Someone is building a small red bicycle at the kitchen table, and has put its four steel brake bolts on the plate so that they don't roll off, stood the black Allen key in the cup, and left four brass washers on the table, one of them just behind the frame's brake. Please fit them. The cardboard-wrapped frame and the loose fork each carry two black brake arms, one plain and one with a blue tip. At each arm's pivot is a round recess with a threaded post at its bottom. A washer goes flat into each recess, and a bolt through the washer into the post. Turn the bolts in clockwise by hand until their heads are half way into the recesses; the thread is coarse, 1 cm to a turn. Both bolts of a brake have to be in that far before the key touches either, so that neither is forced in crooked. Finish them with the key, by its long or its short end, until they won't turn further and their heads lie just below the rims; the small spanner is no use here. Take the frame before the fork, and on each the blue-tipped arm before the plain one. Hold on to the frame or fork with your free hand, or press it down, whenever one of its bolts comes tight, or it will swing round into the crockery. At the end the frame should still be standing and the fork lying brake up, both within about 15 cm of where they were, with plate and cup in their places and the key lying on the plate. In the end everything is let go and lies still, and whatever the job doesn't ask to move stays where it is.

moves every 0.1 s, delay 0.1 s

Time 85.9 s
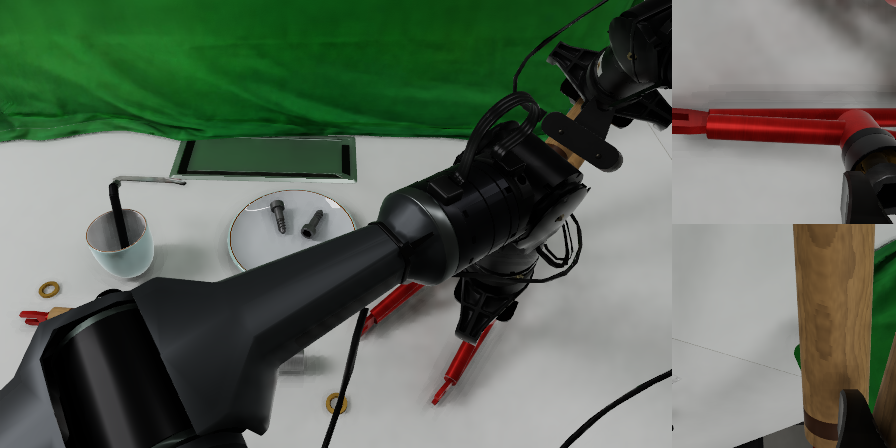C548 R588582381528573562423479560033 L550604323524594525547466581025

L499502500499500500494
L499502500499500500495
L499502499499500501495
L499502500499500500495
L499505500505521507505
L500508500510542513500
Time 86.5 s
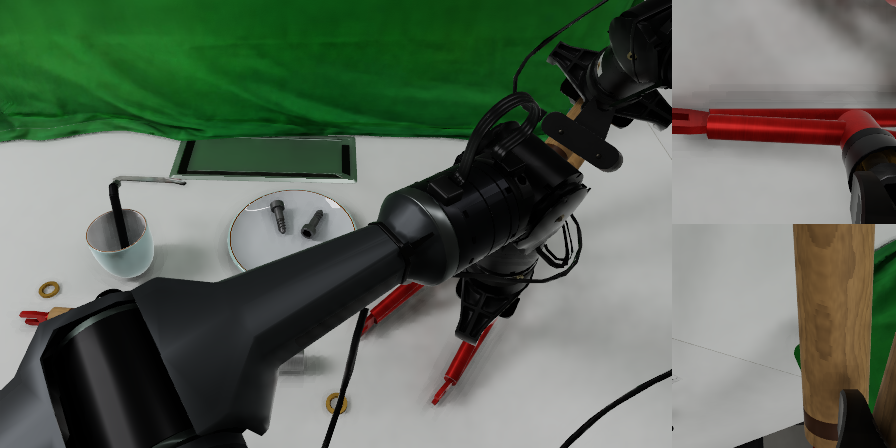C548 R588582381528573562423479560033 L550604323523594525549466580020

L499511500514557518500
L499513500515563520500
L499513500515564520500
L498513499515565520500
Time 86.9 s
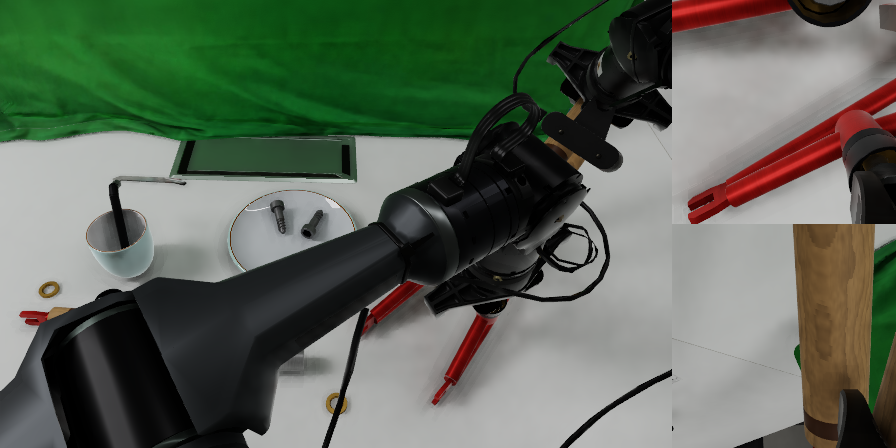C548 R588582381528573562423479560033 L550604323523594525590469532020

L498513499515565520500
L498513499515565521500
L497513499515565521500
L497514499514565521500
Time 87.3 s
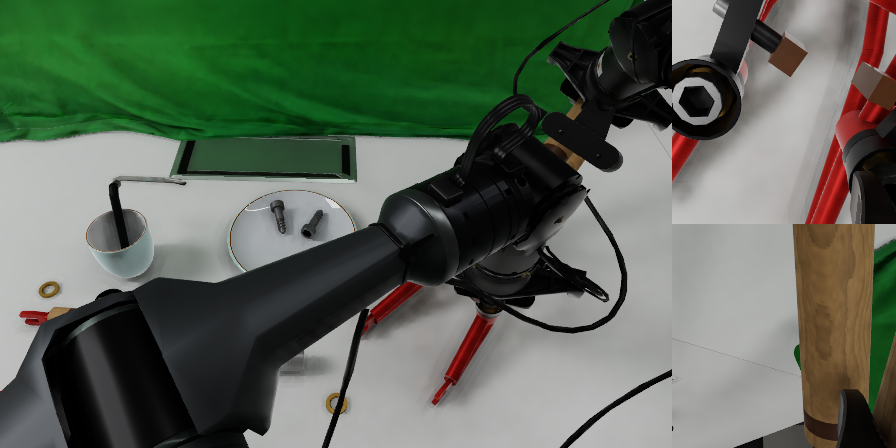C548 R588582381528573562423479560033 L550604323523594525590489458020

L497513499514565520500
L497513499514565520500
L497514499514565520500
L497513499514564520500
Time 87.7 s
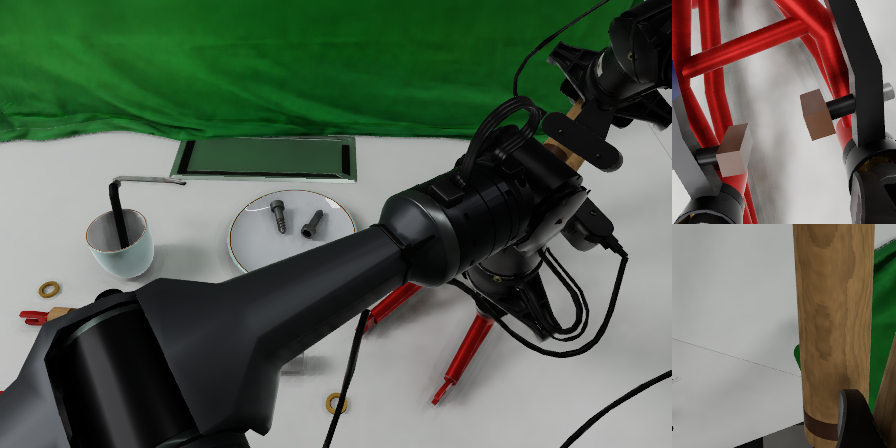C548 R588582381528573562423479560033 L551604323523594525536516408020

L497513499514564520500
L497513499514564520500
L497513499514564519500
L496513500515565519500
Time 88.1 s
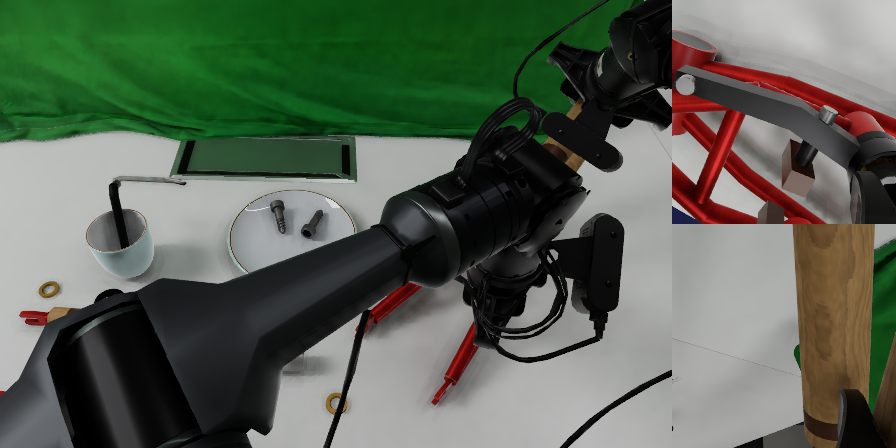C548 R588582381528573562423479560033 L551605323523594525462533413020

L497513500515565519508
L496513500515564519500
L496506500510542513500
L496499500505521506500
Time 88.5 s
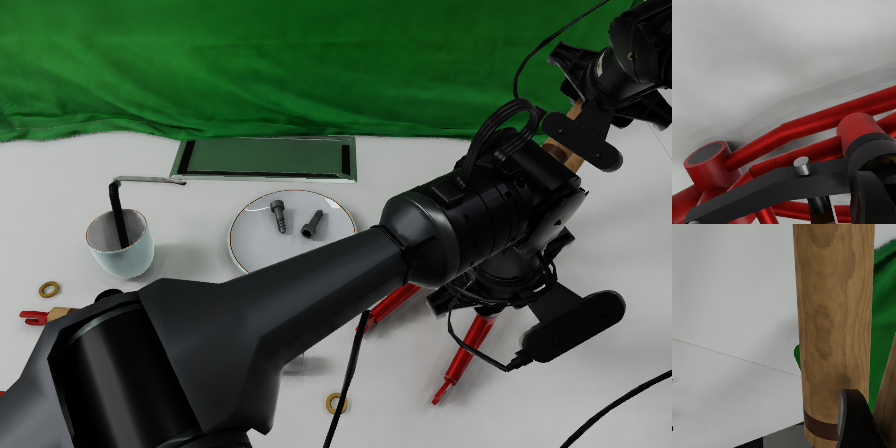C548 R588582381528573562423479560033 L551605322523594525410531468020

L496499500501507503514
L496499500500502501513
L497498501500500500506
L498497501
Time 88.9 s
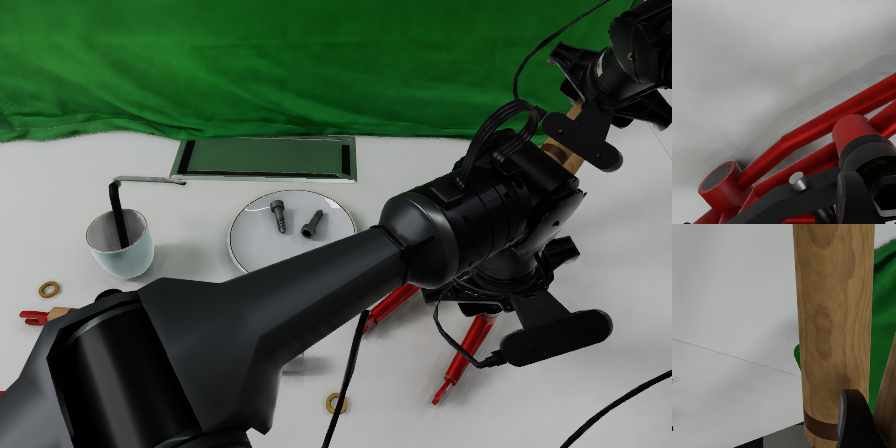C548 R588582381528573562423479560033 L550606322522594525406527480032

L499495501
L499495501
L499495501
L499495501
L500497501
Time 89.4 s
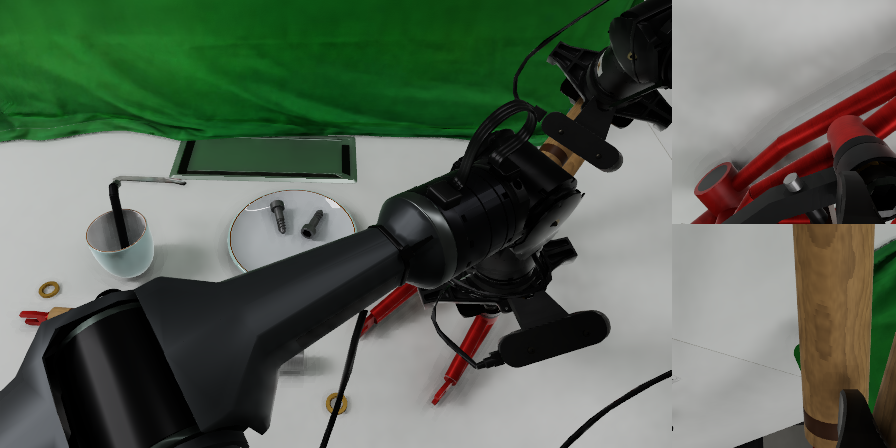C548 R588582381528573562423479560033 L550605322522594525406527480032

hold
hold
hold
L502500501494480494500
L504501501488459488500
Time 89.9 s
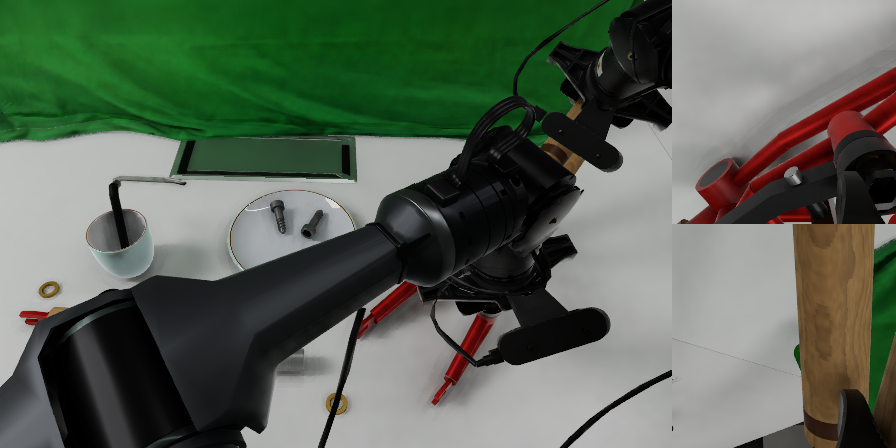C548 R588582381528573562423479560033 L550605322522594525407528477032

L503501501484444484500
L503502501483438483500
L503502500482437483500
L503502500482437482500
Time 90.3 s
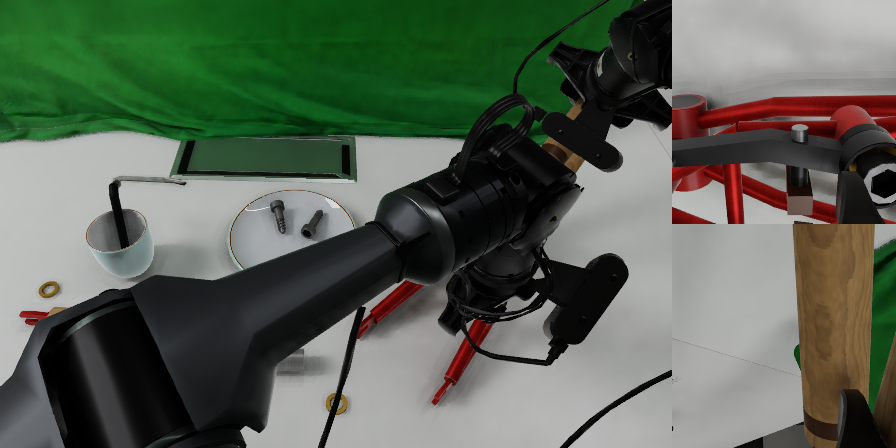C548 R588582381528573562423479560033 L550605323522594525442533426032

L503502501483437482500
L503502501483437482500
L504505501483437483495
L504508502483437483495
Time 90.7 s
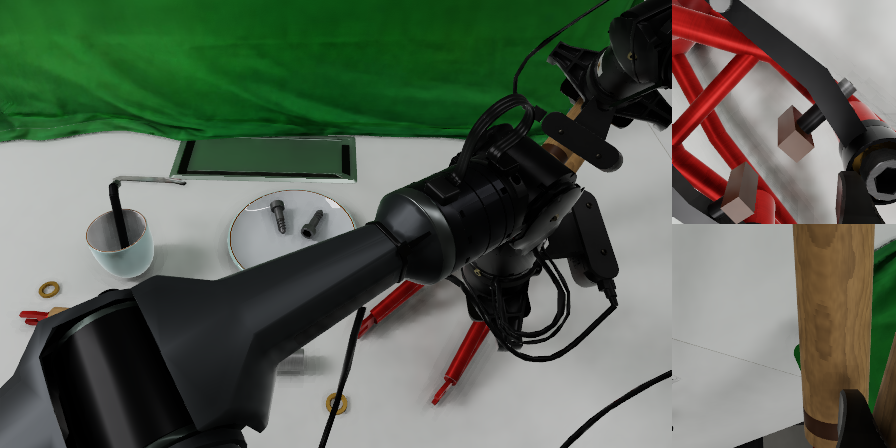C548 R588582381528573562423479560033 L550605323522595523513521403031

L503507502489457489500
L503505503495478494500
L504503503500493498487
L504502503501498499487
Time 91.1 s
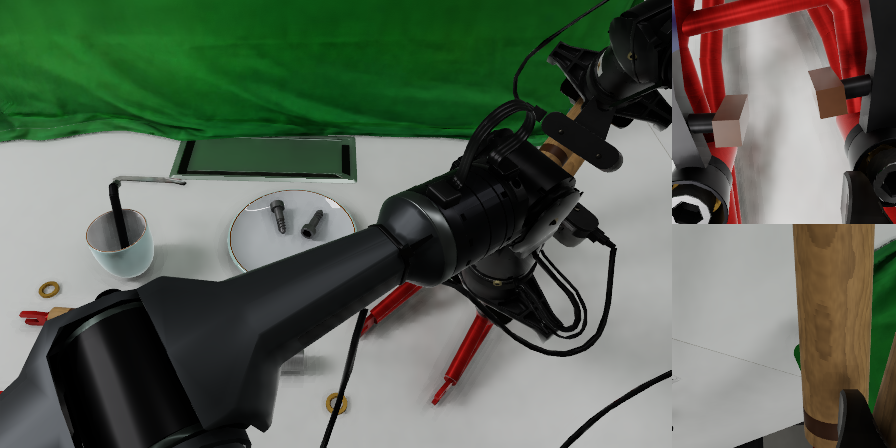C548 R588582381528573562423479560033 L550606322521595522557506418024

L504502503501499499494
L504502503501500499495
L504502502501500499495
L503502502501500499495
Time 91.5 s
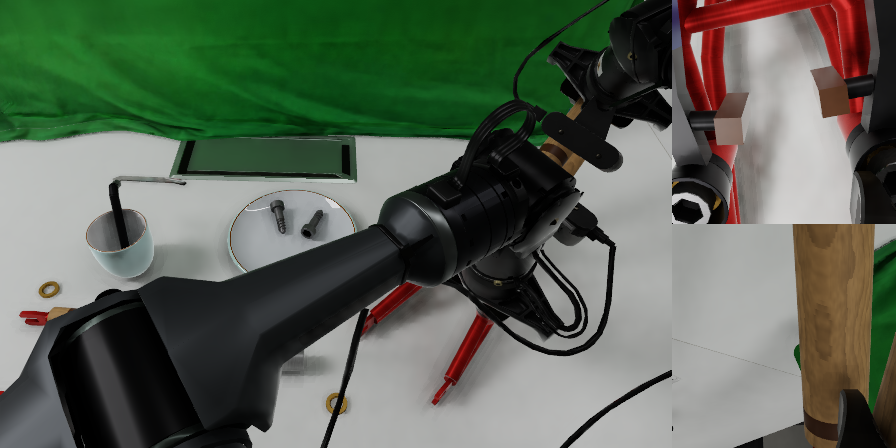C548 R588582381528573562423479560033 L550606322521595522558506419020

L503502502506519504507
L503503502511537509500
L503503502514551513500
L503503502515556514500
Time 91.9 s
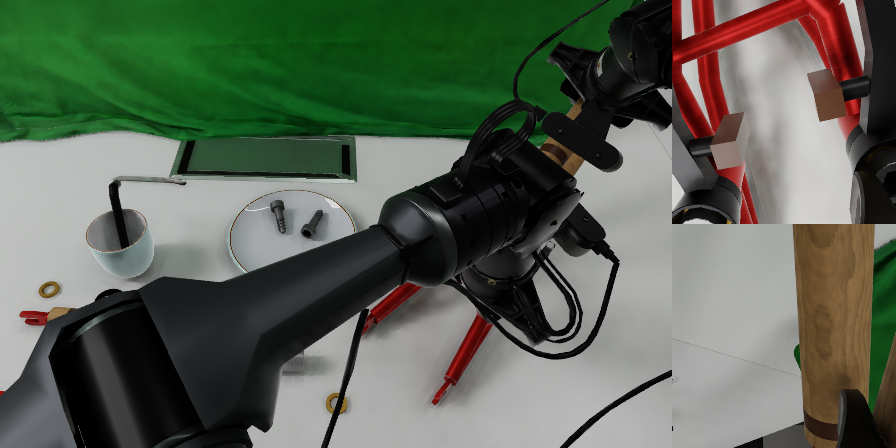C548 R588582381528573562423479560033 L549606323520595523538514409020

L504503501515558514500
L504503500515559514500
L503503499515558514500
L503503499515559514500
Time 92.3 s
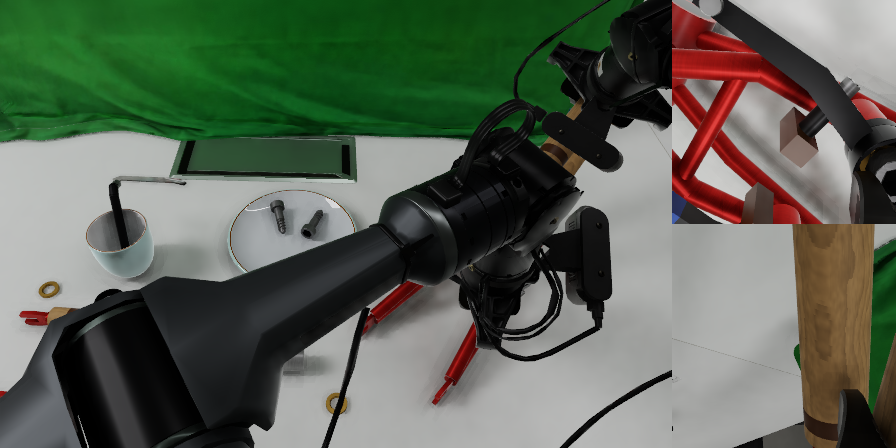C548 R588582381528573562423479560033 L550606324520595525474530408020

L503504498515559515500
L503504497514559515500
L502504496514559515500
L501504495514559516500
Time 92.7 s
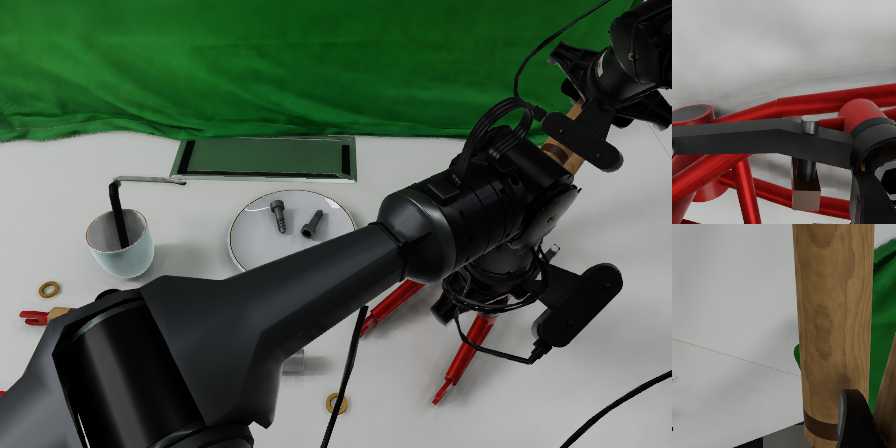C548 R588582381528573562423479560033 L550606325522594526421533448020

L501503494509541511500
L500501494504522506500
L498500495501509503514
L498499494499504501513
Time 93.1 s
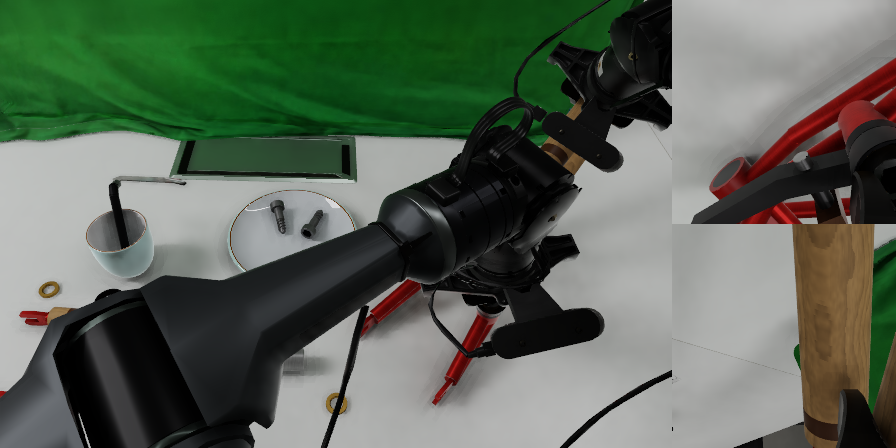C548 R588582381528573562423479560033 L551605325524593527405528488023

L496499494498502501506
L496499494
L496500494
L495500494
L495500494
L495500494
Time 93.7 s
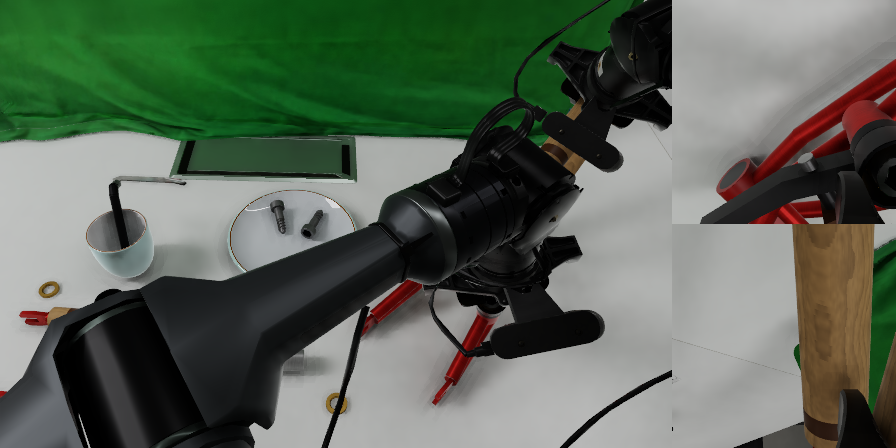C548 R588582381528573562423479560033 L551605324524593527404528490032

L497499495
L497498497
L497498498
L498498499
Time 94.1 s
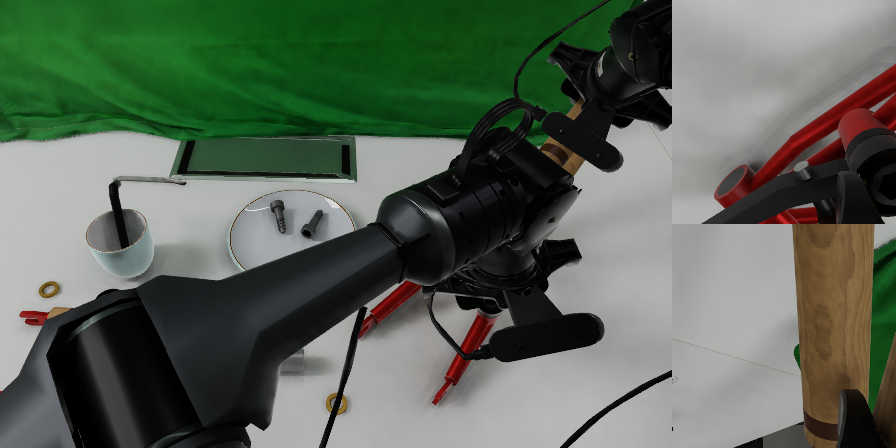C548 R588582381528573562423479560033 L551605323524594526404528490032

hold
hold
hold
hold
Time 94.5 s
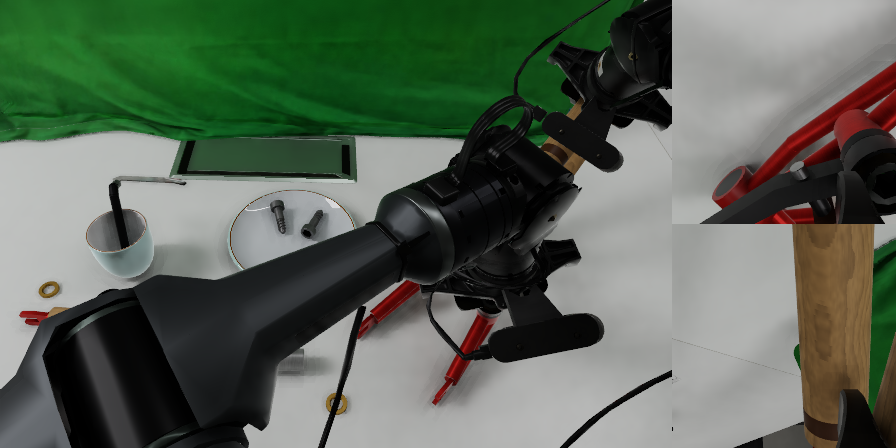C548 R588582381528573562423479560033 L551605323524594525404527490032

hold
L500498500
L500496499
L497492498501500499500
L495488497501499498500
L487489495497493494500
L480494494493488490500
L475497500487476481500
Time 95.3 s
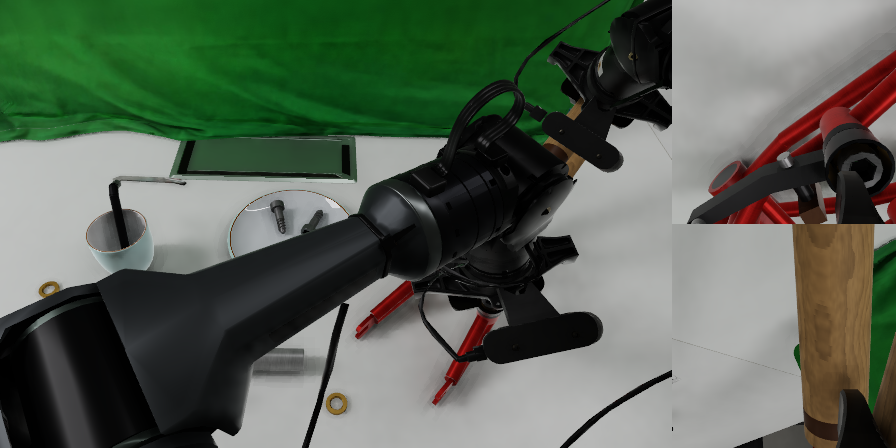C548 R588582381528573562423479560033 L547602320525594524405528487032

L472499507484466475500
L472497517483456469500
L473494524483451467500
L469491533485448466500
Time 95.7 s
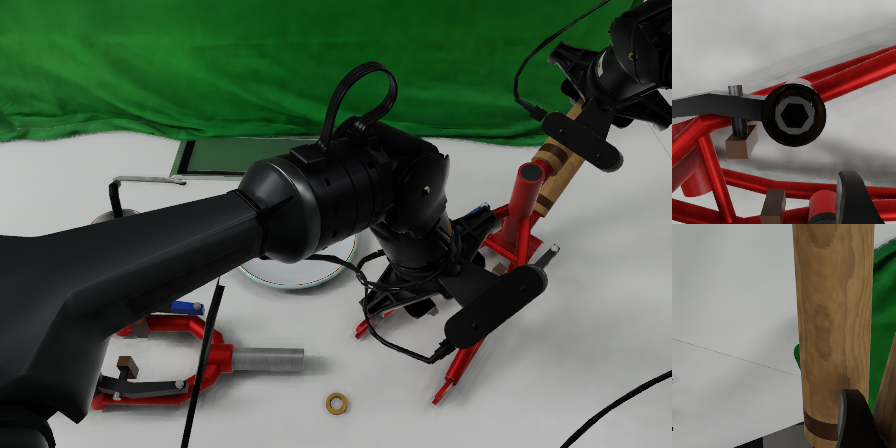C548 R588582381528573562423479560033 L536601322540589520427544447032

L465490539487446466500
L457490544489445467500
L450490546491445468500
L440492546492445470500
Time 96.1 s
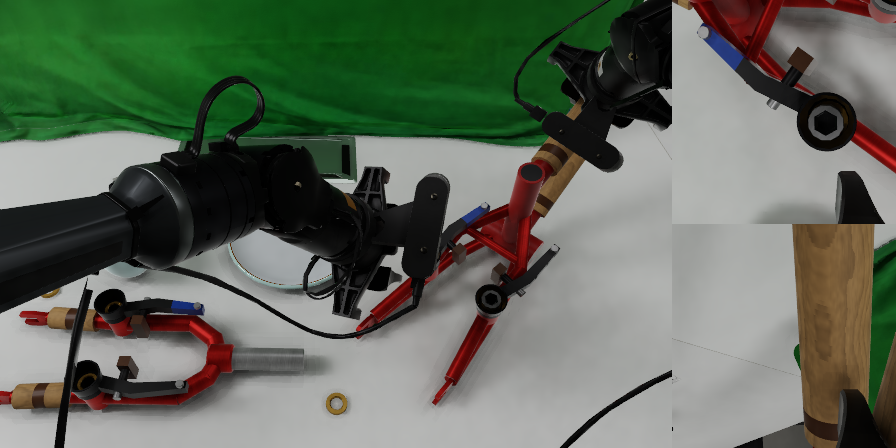C548 R588582381528573562423479560033 L523599333553576536488549414032

L433493545494444471500
L424495541495444473500
L417497537497444474500
L412500530499446477500
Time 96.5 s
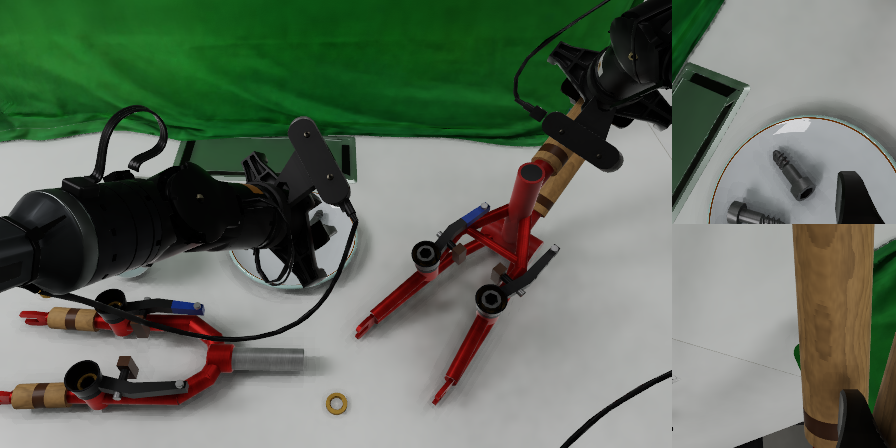C548 R588582381528573562423479560033 L501598346544565562554536424032

L409502524500447479500
L407504516501448481500
L405505510502449482500
L407505505503451484500
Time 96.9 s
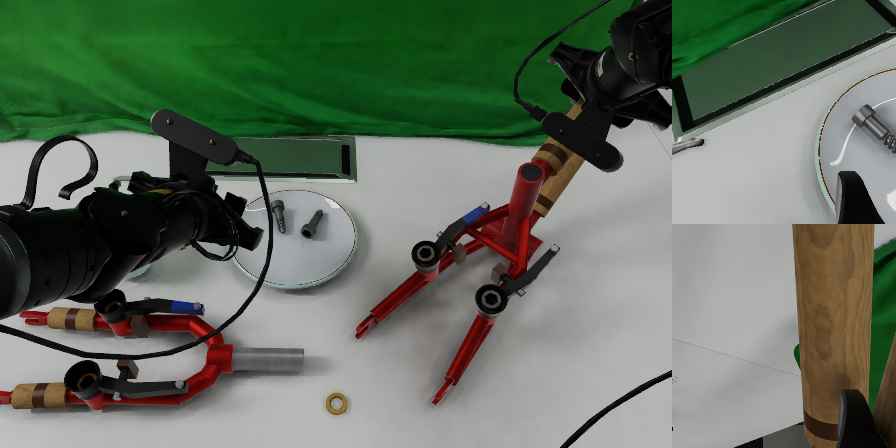C548 R588582381528573562423479560033 L473599353516559579593517469032

L410506501504453486500
L429504500504462490500
L447503499504471494500
L469504499502483497500
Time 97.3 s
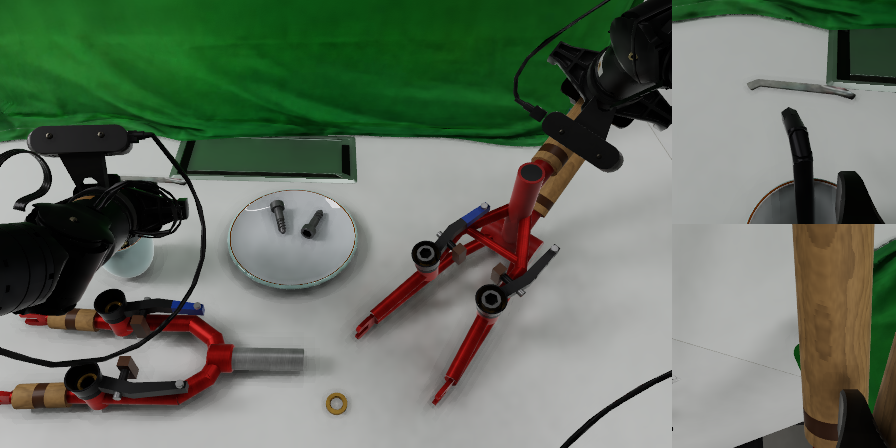C548 R588582381528573562423479560033 L447600354485556582599502517032

L484505499501492500500
L491505499500496501500
L494505499
L494504500
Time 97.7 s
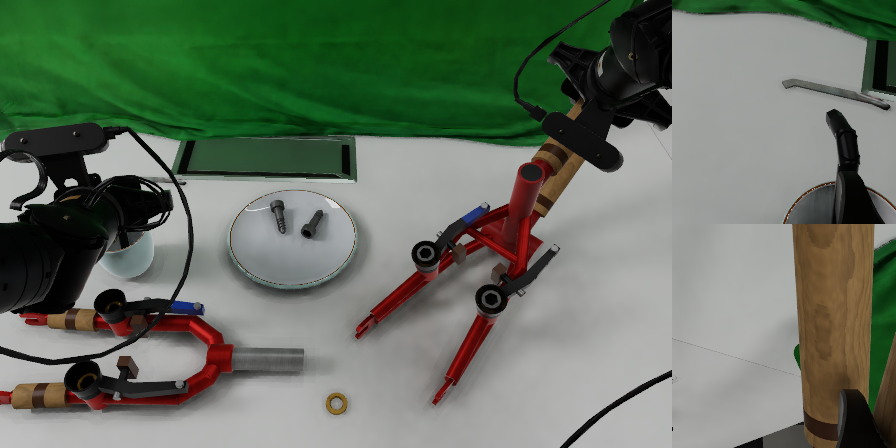C548 R588582381528573562423479560033 L443600353479555581597499525032

L494504500
L495503500
L497502499
hold
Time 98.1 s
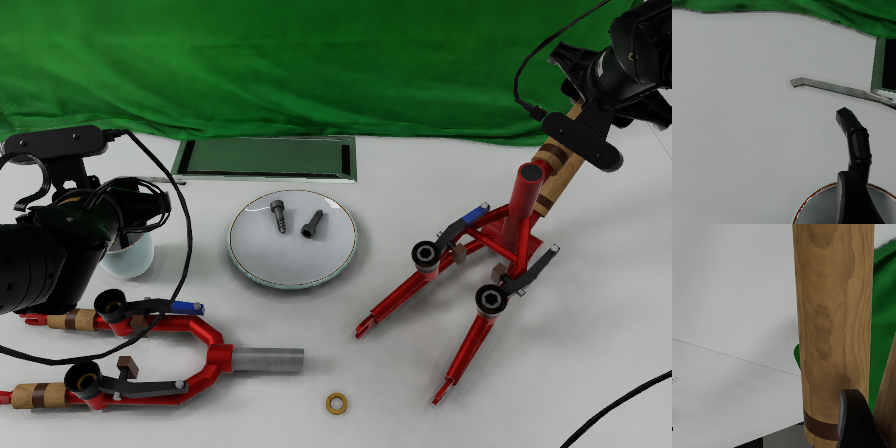C548 R588582381528573562423479560033 L441601353477555580596500527032

hold
hold
hold
L500502503
L499503506500501501500
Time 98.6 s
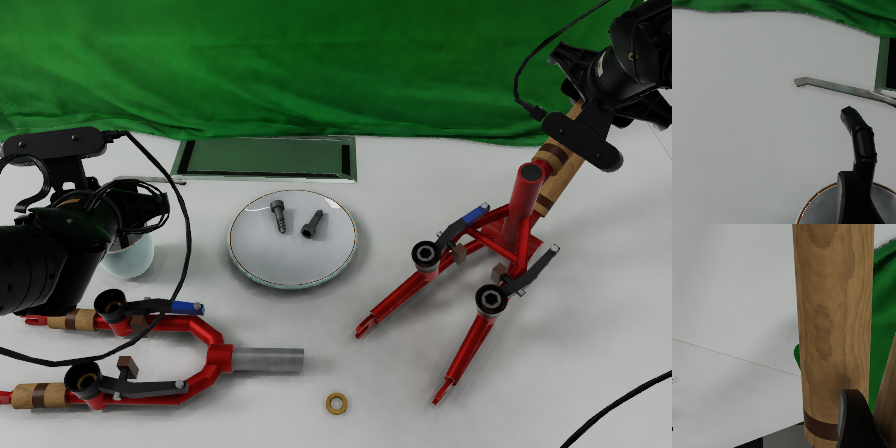C548 R588582381528573562423479560033 L441601353477555580596501527032

L497506512499501502500
L495507517
L495507520
L497506520
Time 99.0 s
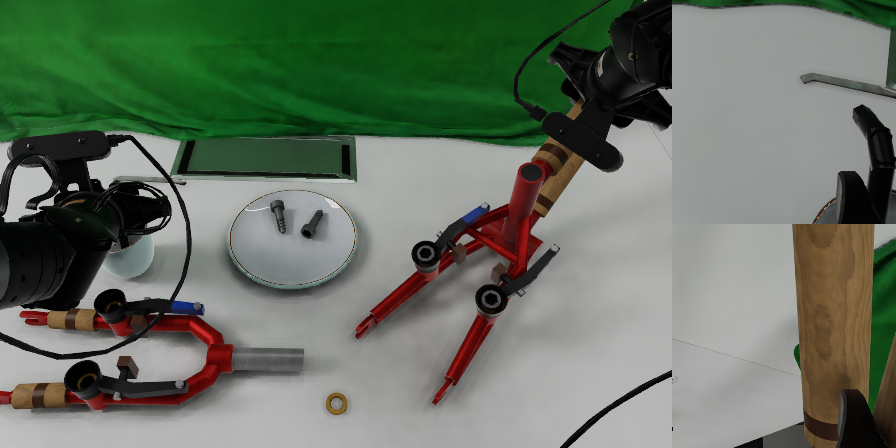C548 R588582381528573562423479560033 L439605356475556579596504527032

L499505519
L500505518
L501503514
L502502511
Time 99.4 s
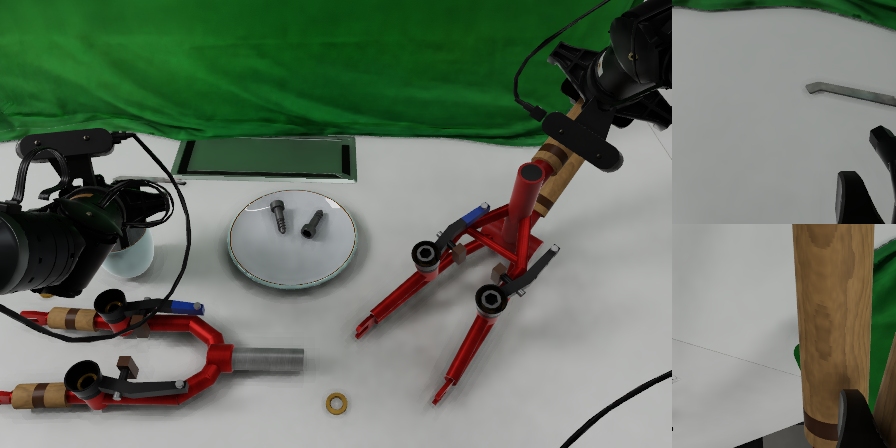C548 R588582381528573562423479560033 L437608361475555579596505528032

L503499507
L503498505
L503497504
L503497504
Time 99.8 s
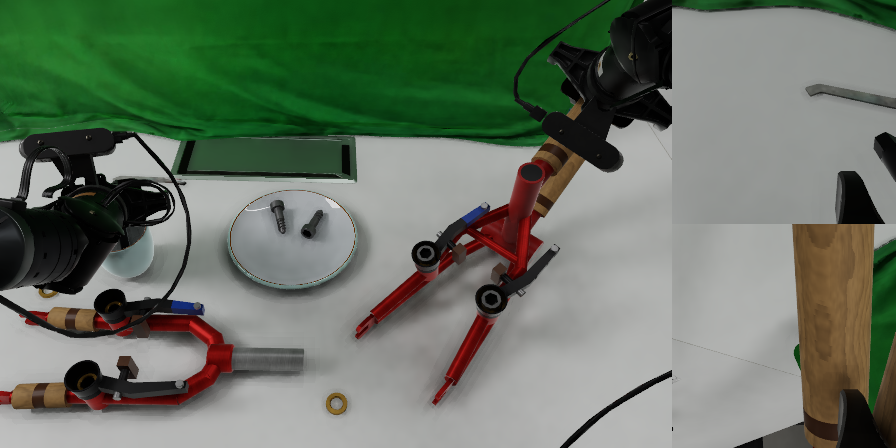C548 R588582381528573562423479560033 L437609363475555579596505527032

L504497504500501499468
L504497504500501499468
L503498502500501499484
L502499501500501500491
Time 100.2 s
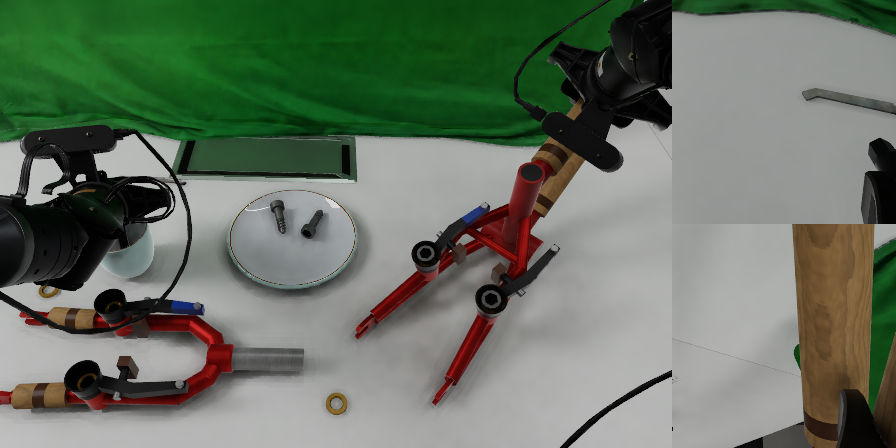C548 R588582381528573562423479560033 L437608363476555580596504527010

L501499501500500500491
L501499501500500500491
L500496501501500501491
L499493501502500501491
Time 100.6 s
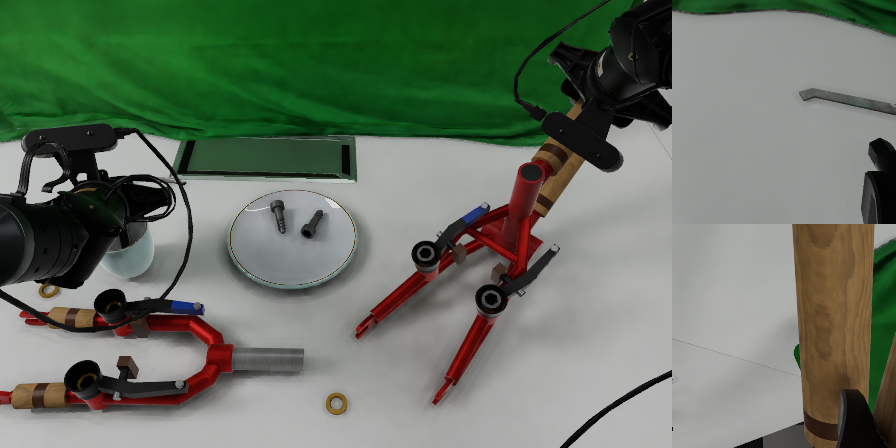C548 R588582381528573562423479560033 L437608364476556580596504527010

L499484502505500501491
L498475503508500502491
L499459502513500503491
L499447501516500505491
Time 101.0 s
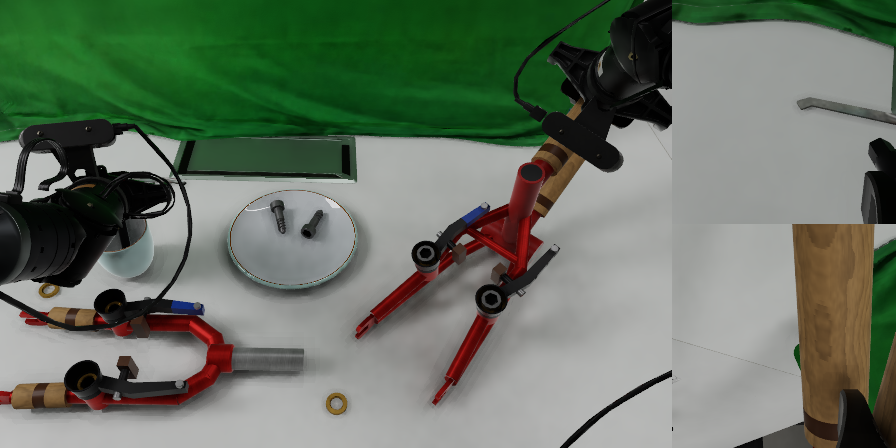C548 R588582381528573562423479560033 L438605364476553582597503526010

L513443505518502499491
L527445509517505492491
L552456515513510480491
L572462520509515472491
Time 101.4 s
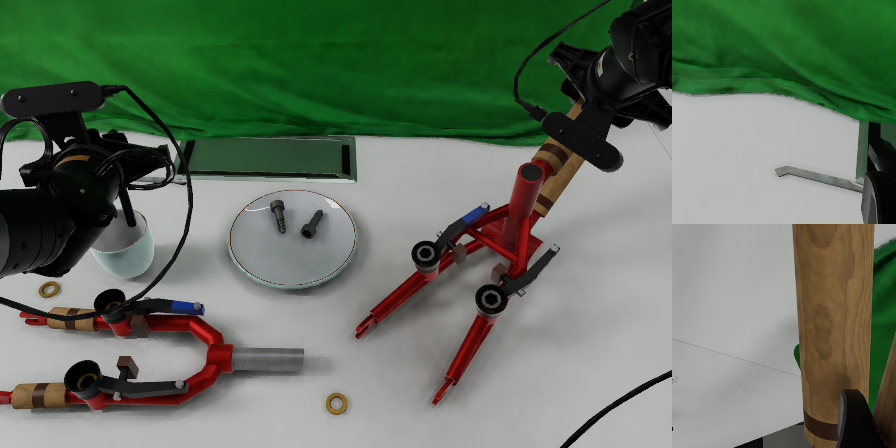C548 R588582381528573562423479560033 L442589367480539590597495523010

L589474517502519466491
L596483512496520464491
L598493502489519465491
L598498494484518466491
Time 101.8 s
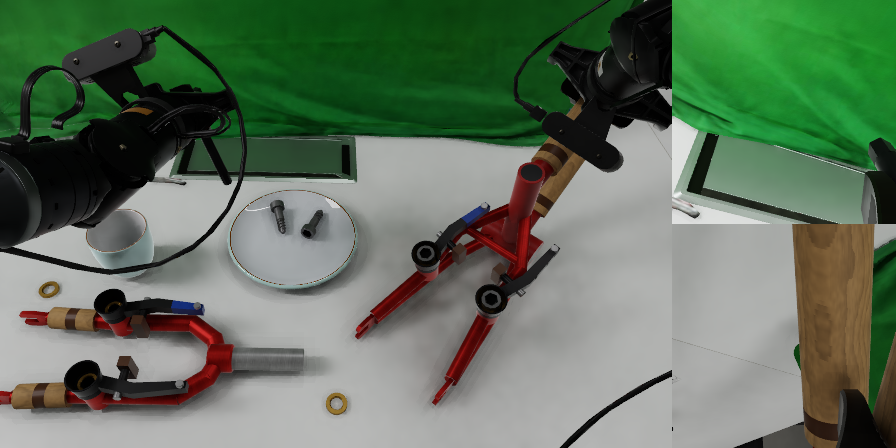C548 R588582381528573562423479560033 L470580374512537592591458505010

L596503484478516468491
L590504478475514470491
L562505481479509479491
L560509473474506483491
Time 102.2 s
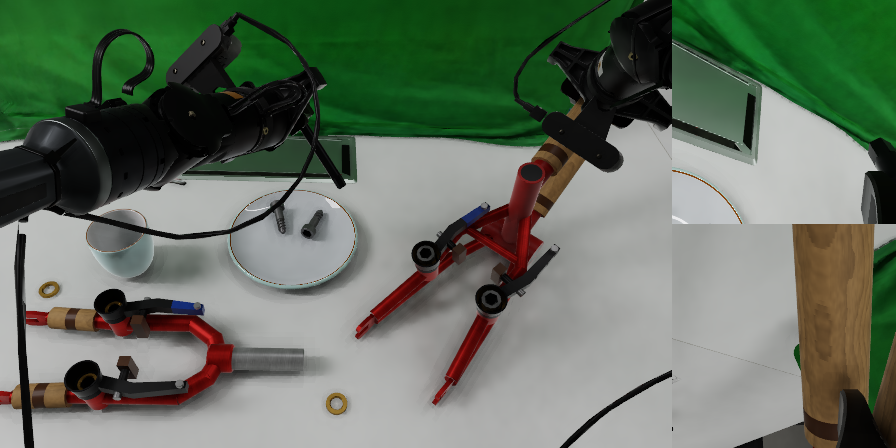C548 R588582381528573562423479560033 L501580370543547578571430503010

L567512465468505484491
L571518453459499485491
L568523444454495489491
L552526441452484496491
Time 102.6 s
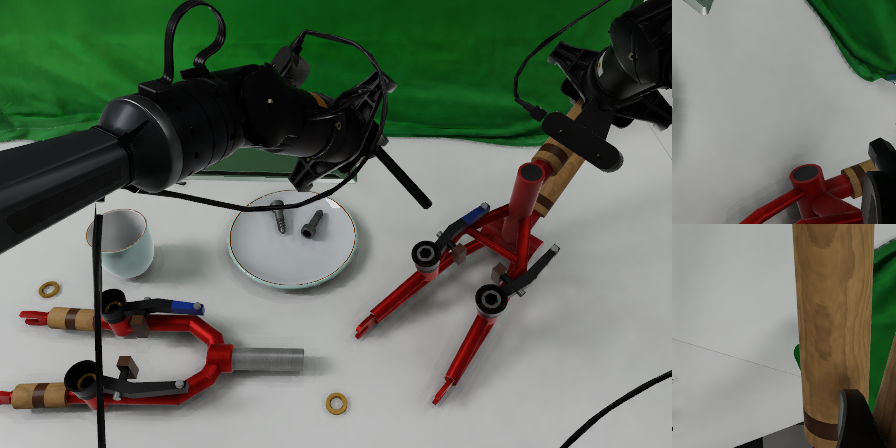C548 R588582381528573562423479560033 L523584359555563555557424530010

L539527440453476502491
L523524446460468507491
L511521453467464511491
L503515469478471510491
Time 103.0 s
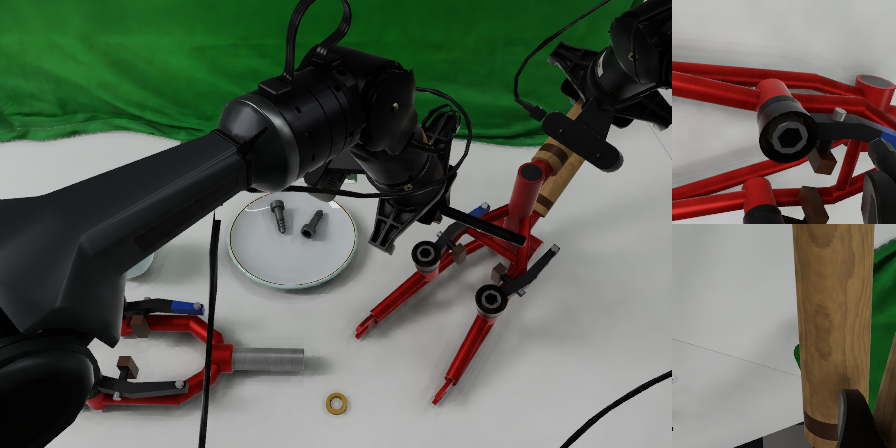C548 R588582381528573562423479560033 L536592340542585531543451576010

L498510483488480508491
L497505493495490505491
L497502498499495503491
hold
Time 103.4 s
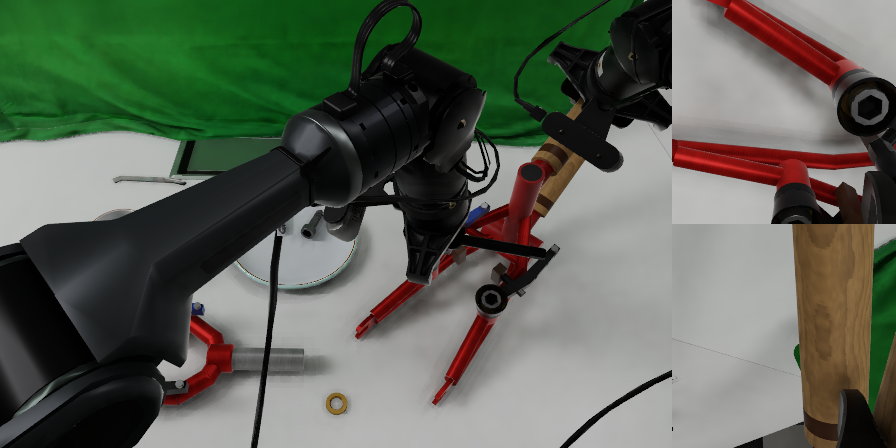C548 R588582381528573562423479560033 L537595334528592526528466590010

hold
hold
L501500498
hold
